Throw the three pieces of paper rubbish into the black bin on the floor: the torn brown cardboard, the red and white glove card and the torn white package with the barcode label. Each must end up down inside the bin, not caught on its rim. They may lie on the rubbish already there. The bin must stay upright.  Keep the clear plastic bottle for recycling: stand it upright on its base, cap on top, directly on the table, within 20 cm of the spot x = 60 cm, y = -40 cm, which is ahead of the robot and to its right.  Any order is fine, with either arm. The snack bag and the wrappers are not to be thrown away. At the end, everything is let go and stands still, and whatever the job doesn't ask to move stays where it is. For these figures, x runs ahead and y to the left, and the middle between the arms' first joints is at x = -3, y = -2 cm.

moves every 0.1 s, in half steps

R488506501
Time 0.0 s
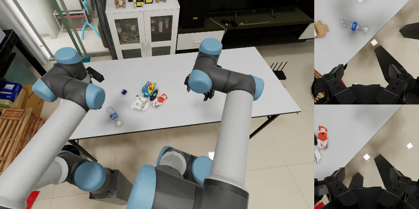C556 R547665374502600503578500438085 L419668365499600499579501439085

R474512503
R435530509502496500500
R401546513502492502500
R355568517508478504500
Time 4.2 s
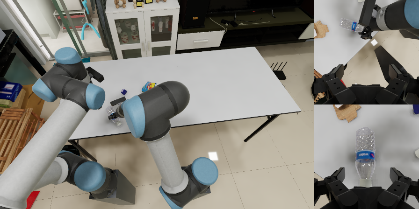C556 R429741390456585529579521558085 L419668365499600499579501439085

R457556526500492500500
R448566531500494500500
R446570535
R448570535
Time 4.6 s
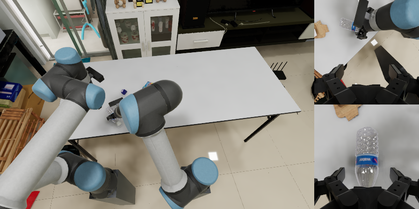C556 R423748393455585528577521560085 L419668365499600499579501439085

R452568536
R460558530
R467550526
R475538521
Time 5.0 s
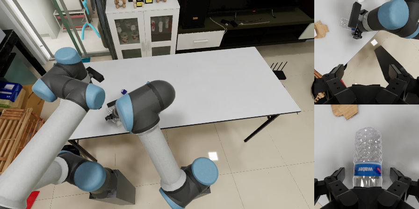C556 R418755397455585528577521561085 L419668365499600499579501439085

R481528517
R487518511
R494510508
R496504506500500500460
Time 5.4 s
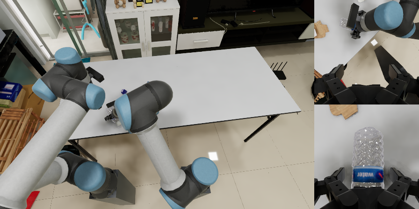C556 R417758398455585528577521561085 L419668365499600499579501439085

R498502506500500500460
R498500504500500500460
R500498504
R500494504500500500460
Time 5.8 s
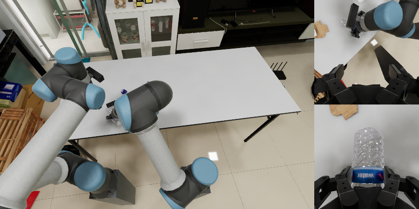C556 R416758398455585528577521561056 L419668365499600499579501439085

R500492504500500500460
R500492504500500500460
R500492504500500500460
R500492504500500500460
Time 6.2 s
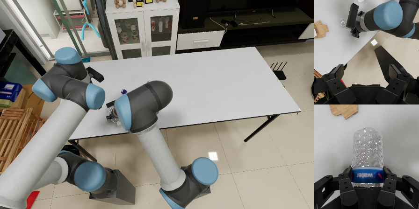C556 R416758398455585527577521561052 L419668365499600499579501439085

R500492504
R500492504
R500492504
R500492506
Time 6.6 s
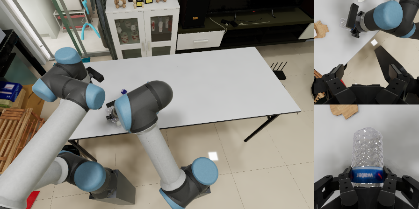C556 R416757398455585527577521561052 L419668365499600499579501439085

R500494506
R500496504
R500496504
R500498504
R500498504
R500498504
R500498504
R500498504
R500498504
R500498504
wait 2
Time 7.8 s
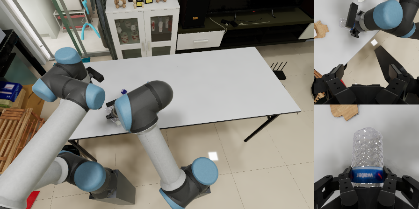C556 R416757398455585527577521561052 L419668365499600499579501439085

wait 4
R502488498
R502474498
R502436498500502500490
R504402498
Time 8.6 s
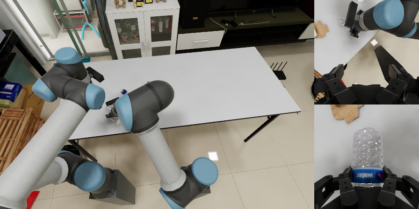C556 R416753399455585528577521561052 L419668365499600499579501439085

R526360505490508501490
R548328510484514503490
R593332523470524506490
R632346535460532508490
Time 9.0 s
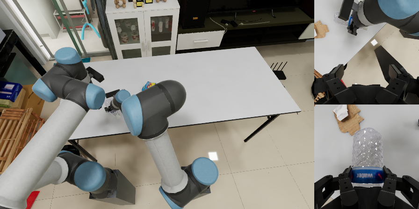C556 R421734401455586525579525555052 L419668365499600499579501439085

R672388545445542511490
R700424554437548513490
R715458557429554514490
R723478561425558516490
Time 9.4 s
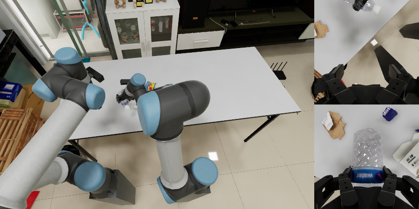C556 R443723408455588512586540532052 L419668365499600499579501439085

R727490562423560516490
R729496562423560518490
R729496564423560518490
R729496566425560518490
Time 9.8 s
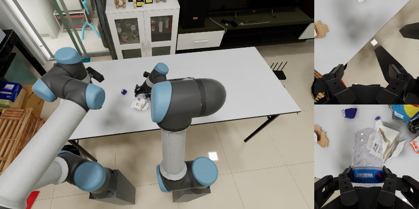C556 R471723416450587496587550495052 L419668365499600499579501439085

R729496568425560518490
R729498570425560516490
R729500570423560516490
R729500570423560516490
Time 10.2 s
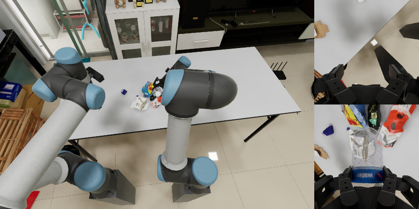C556 R495722423443581485579549463052 L419668365499600499579501439085

R729500570423560518490
R729500570423560518490
R729500570423560518490
R729502572423560518490
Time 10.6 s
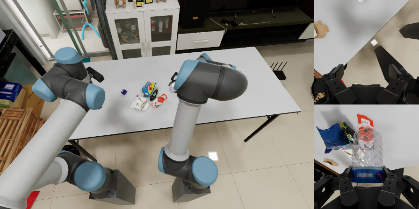C556 R526721433431569476560534428052 L419668365499600499579501439085

R729502572425558516490
R729504572427556516490
R721522569437548515490
R713540565447542511490
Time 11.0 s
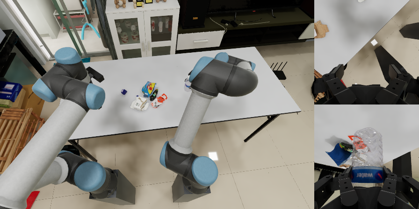C556 R553721442421556475539513409052 L419668365499600499579501439085

R674572553461530510490
R634600539472522507490
R587606524482514505490
R551604513488508503490
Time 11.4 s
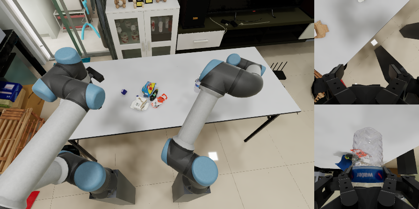C556 R571730448417551476529502404052 L419668365499600499579501439085

R526590505494504502490
R512578503
R504560500
R502548500
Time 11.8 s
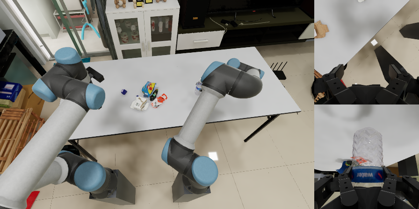C556 R573739449417550477528501404052 L419668365499600499579501439085

R500534498
R500524498
R498518496
R498514496
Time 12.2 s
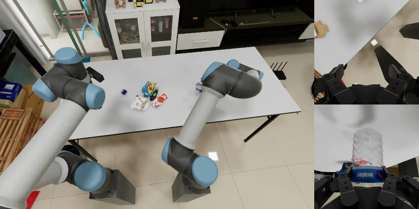C556 R574741449417550477528501404052 L419668365499600499579501439085

R498514496
R498512496
R498512496
R498512496
R498512496
R498512496
R498510496
R498508498
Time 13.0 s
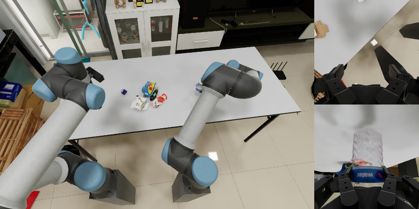C556 R574742449417550476528501404052 L419668365499600499579501439085

R498504498
hold
hold
hold
hold
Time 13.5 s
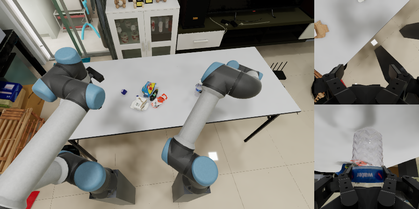C556 R574742448417550476528500404052 L419668365499600499579501439085

R498498500500500500533
R500498500500500500533
R500498500500500500533
R500498500500500500533
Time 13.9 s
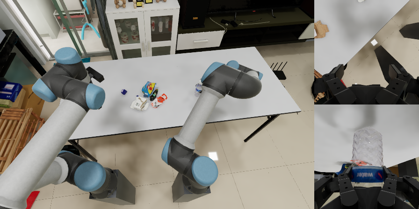C556 R573743448417550476528500404060 L419668365499600499579501439085

R510492505500500500532
R522484507500500500517
R553466517
R583448526
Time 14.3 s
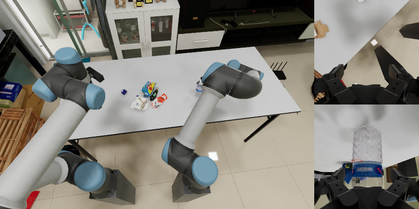C556 R575742449417550476528500404085 L419668365499600499579501439085

R612420534
R632396539
R620386534
R601384529
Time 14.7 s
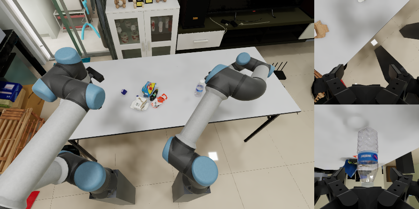C556 R590730453416549476528500404085 L419668365499600499579501439085

R573400522
R551418515
R534440510
R524458507
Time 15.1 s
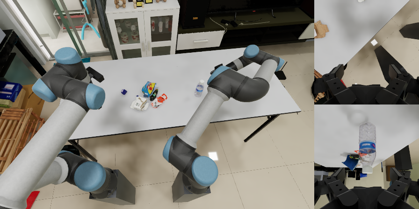C556 R597720455416549476528500404085 L419668365499600499579501439085

R514474505
R510484503
R506490502
R504494502
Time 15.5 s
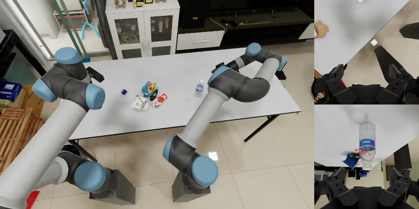C556 R598718455416549476528500404085 L419668365499600499579501439085

R502496502
hold
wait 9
L507506510
L517512519
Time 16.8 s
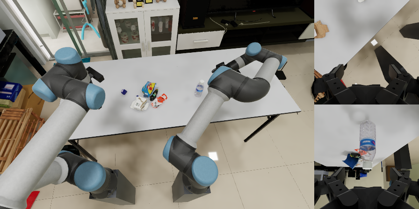C556 R598717456417550476528500404085 L419668365499600499579501439085

L540530548
L562546573500498500500
L591566607500494500500
L611582632500490500500
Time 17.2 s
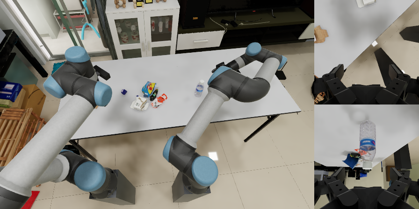C556 R598717456417550476528500404085 L426673373499600499580501440085

L629594651500486500500
L638602661500482498500
L642612665502480498500
L642622663502480498500
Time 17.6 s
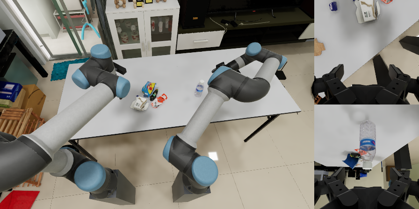C556 R598717456417550476528500404085 L441685392499600499584501445085

L634642655502480498500
L627658645502480498500
L612680628500480498500
L598696613500480498500
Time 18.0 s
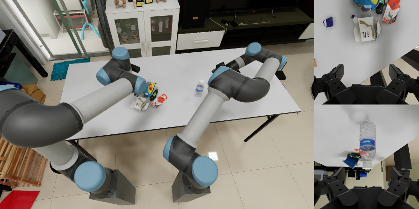C556 R598717456417550476528500404085 L456703410499600500588500452085

L578706590500482498500
L562712571500484498500
L544692548500488498500
L530670532500490500500
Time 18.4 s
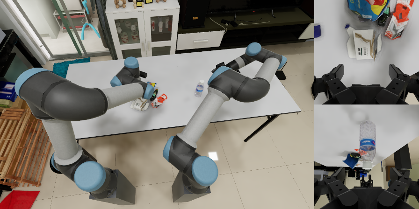C556 R598717456417550476528500404085 L464727419500600500591500459085

L519632517500494500500
L512600509
L506572502
L504552500
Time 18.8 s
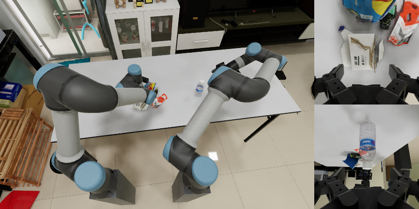C556 R598717456417550476528500404085 L466741421500600500592500461085

L502534498
L502522498
L500514498
L500508498
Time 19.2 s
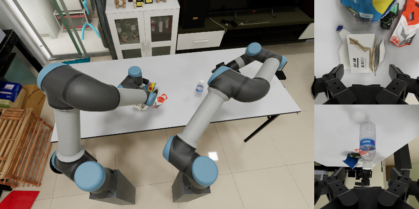C556 R598717456417550476528500404085 L466744421500600500592500461085

L500506498
hold
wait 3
L500516500
L498530500
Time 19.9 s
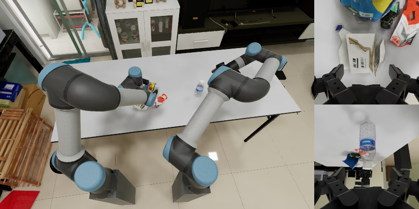C556 R598717456417550476528500404085 L466745421500600500592500461085

L496556500
L494578500
L494582500
L496582500
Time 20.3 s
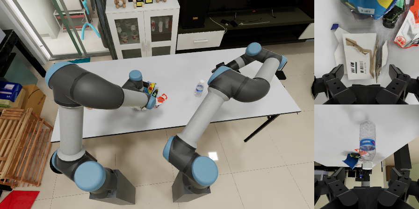C556 R598717456417550476528500404085 L466752421500600500592500461085

L496564500
L496548502
L496530502
L496518502
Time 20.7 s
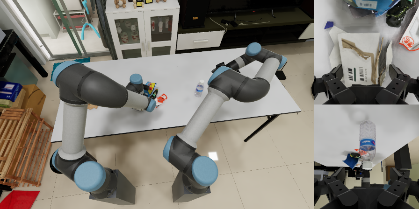C556 R598717456417550476528500404085 L465759421500600500592500460085

L496508502500502500460
L496500502500502500460
L498494500500500500460
L498488500
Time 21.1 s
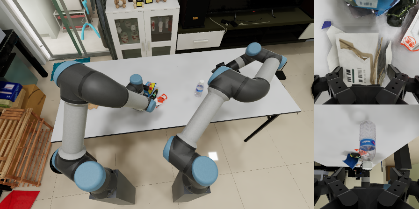C556 R598717456417550476528500404085 L465760421500600500592500460077

L498488500500500500460
L498486500500500500460
L498488500500500500460
L498488500500500500460
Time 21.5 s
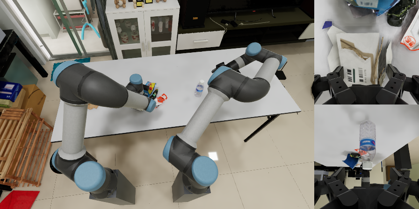C556 R598717456417550476528500404085 L465759421500600500592500460075

L498490500
L498490500
L500492502
L500492502
L500492502
L500492502
L500492502
L500492502
L500492502
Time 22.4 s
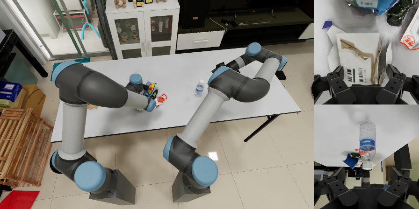C556 R598717456417550476528500404085 L465758421500600500592500460075

L500494502
hold
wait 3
L500486502
L500472502
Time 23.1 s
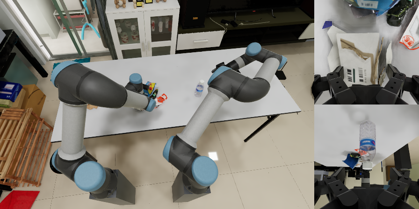C556 R598717456417550476528500404085 L465757421500600500592500460075

L496432500
L492394498
L467354484502500498490
L443324475504498498490
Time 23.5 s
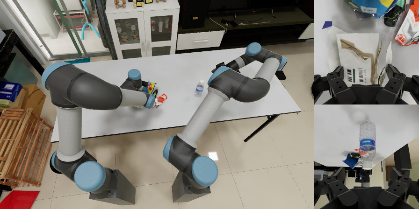C556 R598717456417550476528500404085 L463746420500600500592500460075

L400328453506498498490
L363344435506498498490
L328384417508496498490
L303422406510496499490
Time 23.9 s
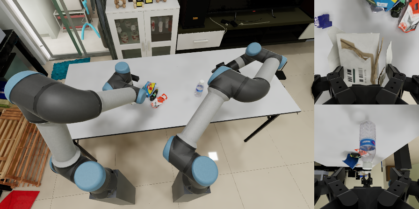C556 R598717456417550476528500404085 L449727414501600503592500461075

L289456399512494497490
L281478395514494497490
L277490395514494497490
L277498393516494495490
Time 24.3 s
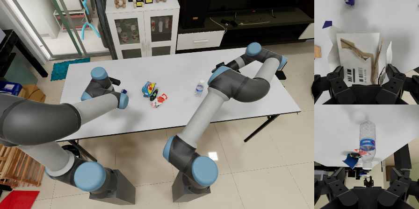C556 R598717456417550476528500404085 L426723404502600508593501463075

L277500393516494495490
L277502393516494495490
L277502391516494495490
L277502391516494495490
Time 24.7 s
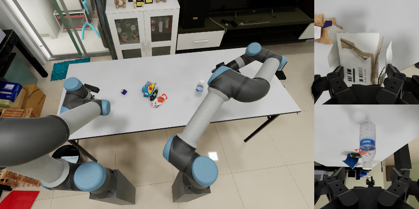C556 R598717456417550476528500404085 L395723390504599515594501466075

L277502391516494495490
L277502391518492495490
L277502393518492495490
L277502393518492497490
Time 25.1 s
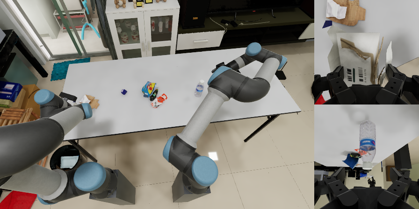C556 R598717456417550476528500404085 L368722377506597523595502469075

L277506393516494497490
L275508392516494497490
L275516392516494495490
L275526394518494495490
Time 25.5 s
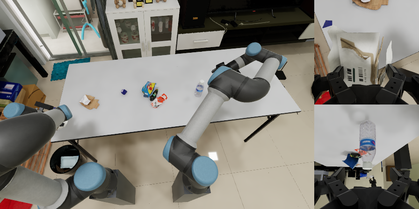C556 R598717456417550476528500404085 L341723365506595529596502471075

L279544395518492495490
L281560397518492495490
L289584401518492495490
L295604403516494495490
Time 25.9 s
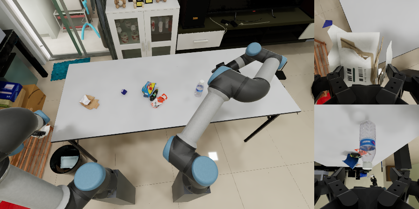C556 R598717456417550476528500404085 L315729353507593536597502475075

L312632410516494495490
L326656417516494495490
L351684428518494495490
L371704439518492495490
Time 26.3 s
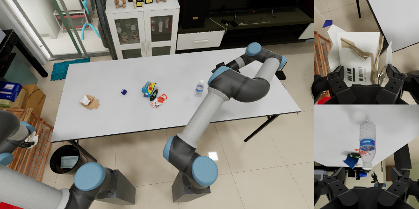C556 R598717456417550476528500404085 L293746343508590543597502477075

L400722453518492495490
L422734462518492495490
L447744473516494495490
L467750482516494495490
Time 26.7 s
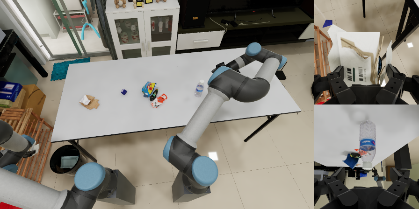C556 R598717456417550476528500404085 L282772338508586550598502480075

L482754491516494495490
L494756498518494495490
L504756506516494495490
L509756510516494495490
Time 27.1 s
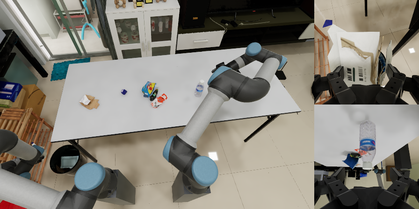C556 R598717456417550476528500404085 L280802338509583556599501483075

L513756519514494495490
L517754525514494495490
L520754531512494495490
L524752537510496497490
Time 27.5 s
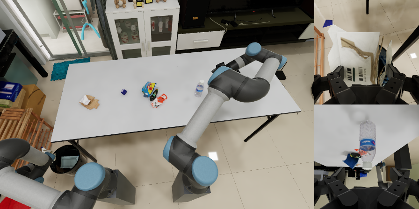C556 R598717456417550476528500404085 L281832341508579561599501486075

L528744543508496496490
L530738550506498498490
L530706548
L528678543
